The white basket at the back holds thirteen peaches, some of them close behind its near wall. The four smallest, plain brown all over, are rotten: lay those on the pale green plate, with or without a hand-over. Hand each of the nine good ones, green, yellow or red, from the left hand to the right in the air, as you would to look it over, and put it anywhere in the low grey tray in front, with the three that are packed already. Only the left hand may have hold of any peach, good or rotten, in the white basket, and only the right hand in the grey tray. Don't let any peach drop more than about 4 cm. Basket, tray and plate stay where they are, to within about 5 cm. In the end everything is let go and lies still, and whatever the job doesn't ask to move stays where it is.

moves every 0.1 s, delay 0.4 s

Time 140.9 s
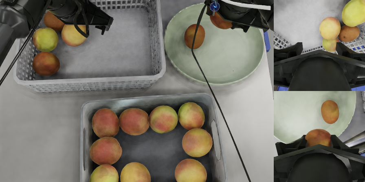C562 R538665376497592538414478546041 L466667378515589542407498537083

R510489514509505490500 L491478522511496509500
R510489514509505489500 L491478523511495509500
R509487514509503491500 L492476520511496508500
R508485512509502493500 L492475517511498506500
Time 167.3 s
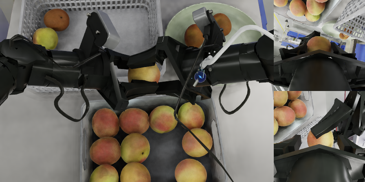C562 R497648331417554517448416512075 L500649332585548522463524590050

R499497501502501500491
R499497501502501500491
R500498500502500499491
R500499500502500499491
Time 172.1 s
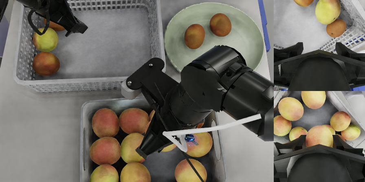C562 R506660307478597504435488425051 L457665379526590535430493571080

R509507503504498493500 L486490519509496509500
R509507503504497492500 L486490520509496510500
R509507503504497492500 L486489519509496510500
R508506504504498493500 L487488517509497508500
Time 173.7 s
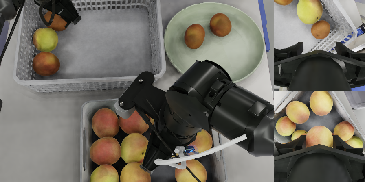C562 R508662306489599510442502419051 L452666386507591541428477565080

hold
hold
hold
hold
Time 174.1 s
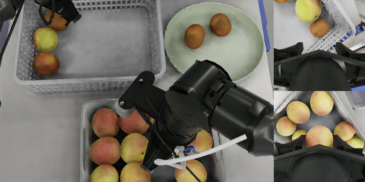C562 R508662306489599510442502419051 L452665387507590542427476564080

hold
R500511501498499497500 L492509497496500501495
R500523502495499495500 L486518495493500502495
R500529504494500493500 L486526496493501502493
R501527504494500493500 L488531498493501502495
R500520503495500495500 L493530499494501502500
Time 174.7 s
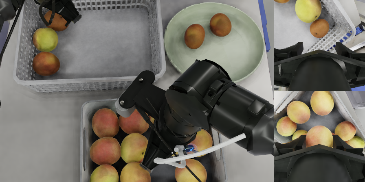C562 R508663306489599510442502419051 L452665387507590542427476564079

R500514503497499496500 L496525501495501501500
R500509502498499497500 L498520501497501500500
R500506502 L499516502
R500504502 L500513503
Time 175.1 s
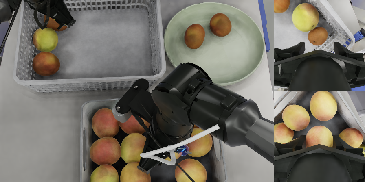C562 R509673307497600503441501419051 L448671386505592538427478565071

R500504502 L500513502
R501505501 L499514501
R502505500 L499514501
R503504499499499499514 L500512500498501500495
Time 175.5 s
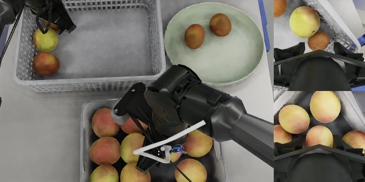C562 R509677308501600500441500419051 L447676387505593536427478565071

R503502498499499499511 L500511500498501500495
R503500498499499499505 L500509499498501500491
R502500497 L500507499498501500491
R503500497 L500505499498501500491
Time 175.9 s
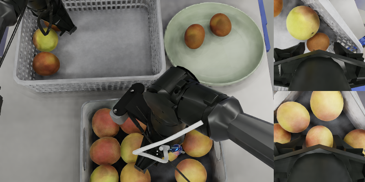C562 R508679309500600501441500419051 L447678388505593536427478565071

R503500497 L500505499498501500491
R503500497 L500504499498501500491
R502500497 L500503499498501500491
R502499498 L500502498498501500491
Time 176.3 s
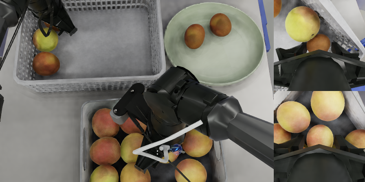C562 R508680309500600501441500419062 L447680388505593536427479565058

R502499498 L500502497499501500491
L500501498499500499491
L500502498499500499491
L500501498499500500491
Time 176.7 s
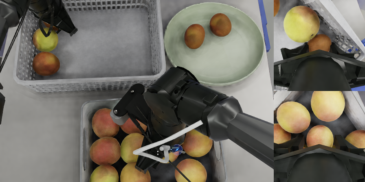C562 R508680309500600501442500419062 L447680388505593535428479566045

L500501498499500500495
L500501499499500500495
R501491499 L500495498500500500495
R502482498501500501500 L500488498500500500506
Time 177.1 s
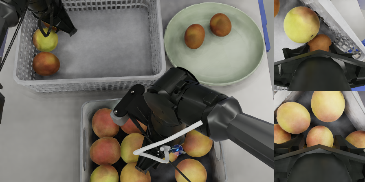C562 R508680309500600500442500419062 L447681388505594535428479566041

R502470499503503506500 L501477497501500500500
R501460502505505511500 L501466497503500499500
R499464505502509514500 L503455496506500497500
R498474506498511515500 L505447495508501496500
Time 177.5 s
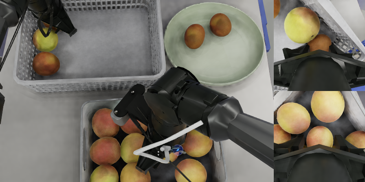C562 R509679308500600500442500419062 L447681388505594534428480566041

R497485504496510512500 L506456496508501496500
R495488505495510512518 L513466488505503494500
R493487506495511514518 L520473481503504491500
R493489506496510512508 L519479485503504492500
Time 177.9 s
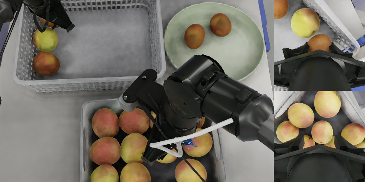C562 R510668310490599505437498422062 L447672386506593535428480566041

R493488507495510513500 L525481484504504491500
R492487507495511514500 L531483480505505490500
R492488507495510513500 L530487482504505491500
R491487507495511514500 L533488481504505490500
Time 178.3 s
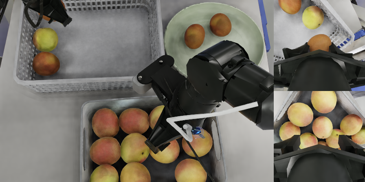C562 R511665311481598502430488430079 L449663381511592537428482567041

R490486508495512515500 L534489479504505490500
R490487508496511514500 L530491482504504491500
R490486509496511514500 L533492481503504491500
R489485510495513515500 L535492479503504490500
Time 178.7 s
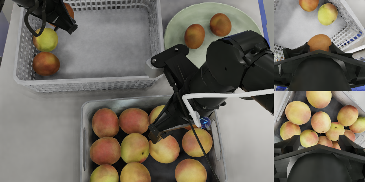C562 R511662313470595499424475440079 L457658372522590537430488570041

R489486509496512514500 L531494482503504491500
R489486510496513515500 L533493480503504490500
R489485511495514517500 L535493478502504489500
R489485511496513515500 L531495482502503490500
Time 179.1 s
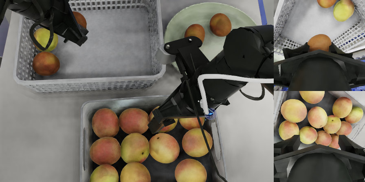C562 R511659315459591498421464450079 L465655364530588537432493573041

R489484512495513516500 L533495481502504488500
R489482512495514517500 L535495478502505487500
R490484511495513515500 L531496482501504488500
R489482512495514516500 L532495481501505486500
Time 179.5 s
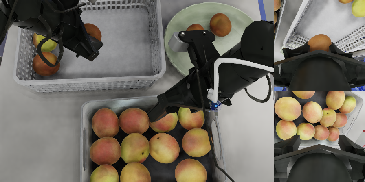C562 R510656317449586499421453462079 L473653355539585536435498576041

R489480514494516518500 L534495480501506484500
R489478515493518520500 L536495477501507481500
R490478515494517520500 L535495479500508480500
R490479514495515518500 L530496483500506482500
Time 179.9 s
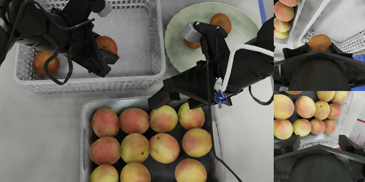C562 R510653320440580501423442474079 L481652347550580534440504580041

R490480513495513517500 L526497487499506483500
R491481512495512515500 L522497490499505485500
R491482511496511514500 L520498491498504486500
R492483510496510513500 L517498492497503488500
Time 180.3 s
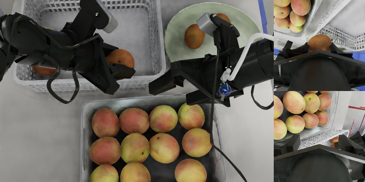C562 R509650323430571506429431489079 L490650339566569530449512585041

R492484510497509512500 L515499493497503489500
R493486508497507510500 L513500496497502491500
R493486508497507510500 L513500496496503491500
R493485509497508511500 L513499495496503491500
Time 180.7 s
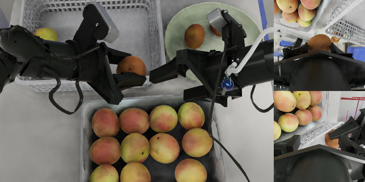C562 R508647325424564511435424499079 L495649335576560527456516588041

R493484509497508512500 L513500493495504490500
R493485509497508511500 L513501493495504490500
R493486507498506509500 L511501494494503492500
R493487506499504508500 L510502495494503493500
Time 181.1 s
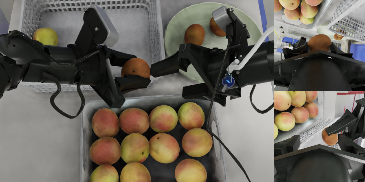C562 R508646326422561514439421504079 L497648334579555526459517590041

R493488506499503507500 L509503496494502494500
R494489505499503507500 L509503496494502494500
R494489505499503506500 L509503496493502495500
R495491505499503505500 L507502497494502496500
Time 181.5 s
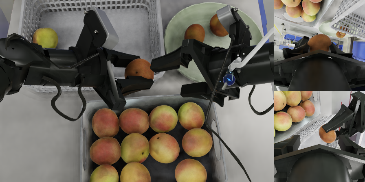C562 R508645327420558517442419508079 L498647333582551526461517590041

R496493504499502504500 L505501498496502497500
R497495503 L503498499
R498497501 L502497500
L501497500
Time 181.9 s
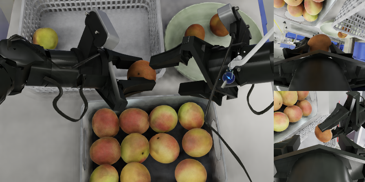C562 R507644328419556518445417509079 L499648332583550524462520590041

hold
hold
hold
hold
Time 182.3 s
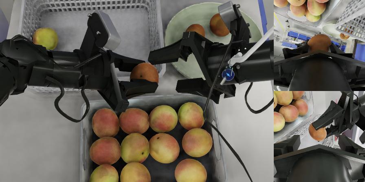C562 R506642329418554519448416511079 L500649331585548521464524590041

R494505501
R489509502
R484513503
R483513503
R484511502
R487509501
R491506500
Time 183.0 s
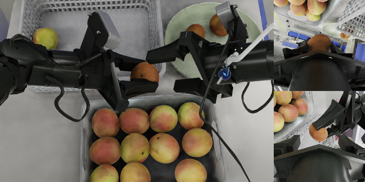C562 R505644329418554519448416512079 L500648331585548521464524590041

R492504500502499499495
R492504500502498499495
R492504500
R492504500
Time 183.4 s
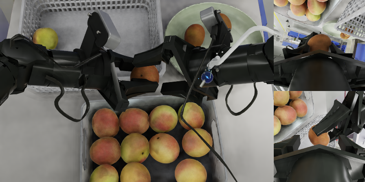C562 R500647330418554519448416513079 L500648331585548521464524590041

R494502500502499500495
R495501499502499500495
R497500499502499500491
R498500498502498499491
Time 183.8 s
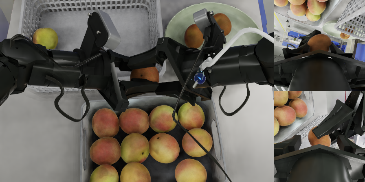C562 R498649331418554519447416512075 L500648331585548521464524590041

R499500497502498499491
R499499497502498499491
R499499497502498499491
R499499497501499499491
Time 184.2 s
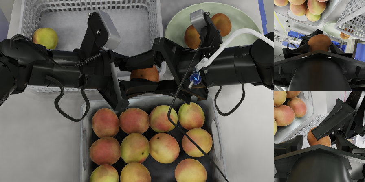C562 R496650331418553519448415512065 L500648331585548521464524590041

R500499498501499499491
R501499499501499499491
R500499499500500500491
R500498499500500500491
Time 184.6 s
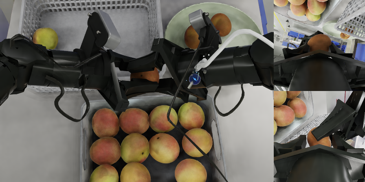C562 R496650331418553519448415511052 L500648331585548521464524590041

R500499499500500500491
R500499499500500500491
R500499499500500500495
R500499499500500500495
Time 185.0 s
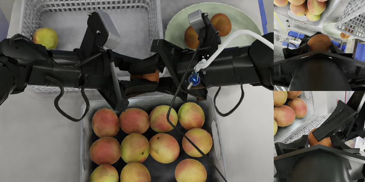C562 R496650331418554519447416511043 L500648332585548521464524590041

R500499499500500500495 L499500501500499500525
R500499499500500500506 L499500501500499500525
R505495499 L489495498500499500514
R511492499500500499500 L479490496
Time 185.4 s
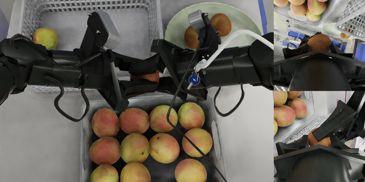C562 R496650331418554519447416511041 L500648331585548521464524590041

R514489503501499496500 L467489497500499503500
R516488506501499493500 L461493498500500506500
R515488509501499491500 L459496499499499508500
R517496513501499489500 L464505510499498513500
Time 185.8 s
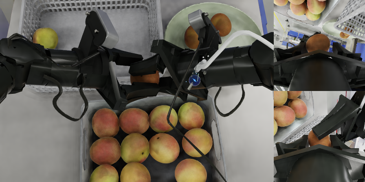C562 R496649330418554519447416510041 L499647332585547522463524590065

R519503517501499488500 L469512521499496516500
R518508517501500489500 L476515523499496516500
R519515520501500488500 L476521526499494517500
R520518522501500487500 L474524530499493518500
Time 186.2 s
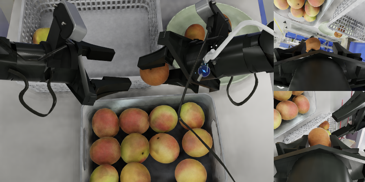C562 R501645332422560519440420507041 L486643332582552524460522589066

R518517521501501489500 L476521529500494516500
R520518523502501488500 L474520532500493518500
R522519525502501487500 L471521534501492520500
R518515521502501489500 L476517528501492517500
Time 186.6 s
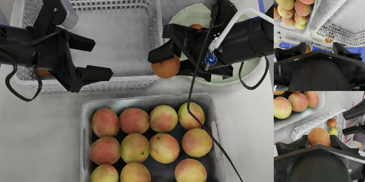C562 R506646336430569517430429503041 L478646338572565526454515588066

R519516522502501488500 L475517529502492519500
R521516523503500486500 L474517532503492521500
R523517525504500483500 L473516534503491524500
R524518526505500482500 L473516534503491526500
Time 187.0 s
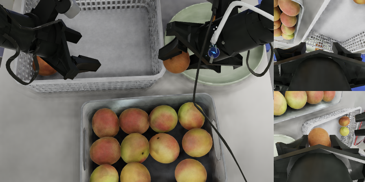C562 R511651341440578517421439500041 L471652347557577528447508585066

R525518526505500480500 L474514532504492526500
R524517525506499479500 L476511530505493525500
R520514521505499483500 L481506525506495520500
R517511520505499485500 L483502522507495517500
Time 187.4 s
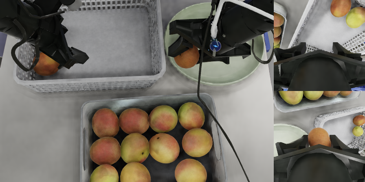C562 R517656347452586517413452496041 L463657354537588529440499580066

R516509518506500486500 L485499521507496516500
R515507517506500487500 L486497520507497515500
R514506516506500488500 L487496519507498514500
R512504515505500490500 L488495518507499512500
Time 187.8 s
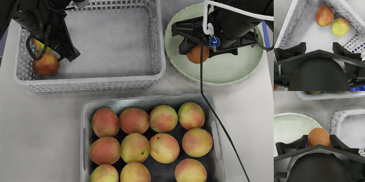C562 R522661352467593519406468493041 L457663360516595528437488577066

R512503515505500491500 L488494517508499512500
R512502514505500491500 L488494517508499512500
R513502514506500490500 L488493517508499512500
R512501514506500491500 L489492516508500511500
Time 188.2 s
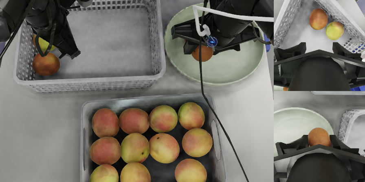C562 R525664355479596520402481489041 L454665363503596527435481574066

R510500512505500493500 L490491515508501510500
R509498511505501495500 L491490513508501508500
R508497510505501496500 L492489512508501507500
R507497509505501497500 L492489511508502506500
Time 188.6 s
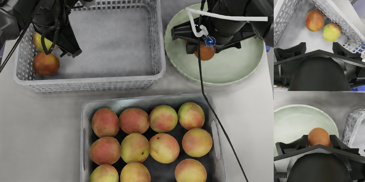C562 R527666357486597521401488488041 L453667365495596527435477572066

R507497509505501497500 L492488511508502506500
R507497509505501497500 L492489511508502506500
R506497509505500498500 L493489510507502505500
R503497507504500499500 L495491509506501504500
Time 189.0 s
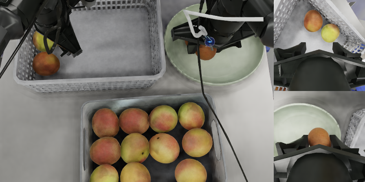C562 R528666357488597521401490487041 L453667366493596527435475572066

R502497504 L497493506504501502500
R502498502 L499495504
L499497502
L499498501
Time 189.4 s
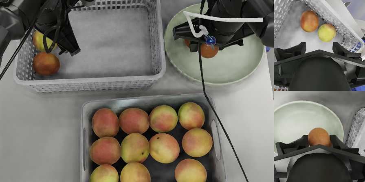C562 R529666359490597523401493488041 L451666367490595530437470572066

L500499501
hold
hold
hold
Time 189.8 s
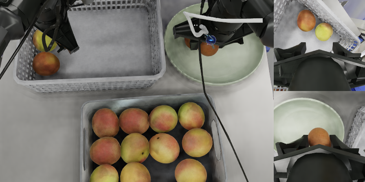C562 R529666360490596525401493487041 L451665368489594532438468571066

hold
hold
hold
hold
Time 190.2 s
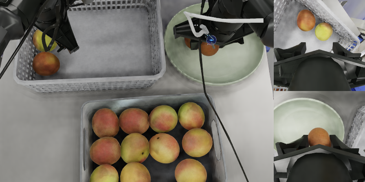C562 R529666359490596525401493487041 L451664368489594533438468571066

R500506500498500499500 L494506501499499501495
R500511500 L488511503498499501495
R500519499495500498500 L482520506496499502493
R500525499494500498500 L479526507494498502495
R500526499493500498500 L481526506494498502500
R500523499494500498500 L487523505495498501500
R500518499495500498500 L492519504496499500500
R500514499496500499500 L495517503497499500500
